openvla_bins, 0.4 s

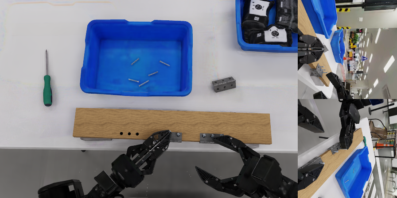R 142 139 742, -70 -29 65, 54 -81 22, 80. L 46 95 762, 74 -66 16, 67 69 -25, 3. Camera 854, -5 -30 -95

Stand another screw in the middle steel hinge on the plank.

128 128 128 128 128 128 195 128 130 131 128 128 128 0
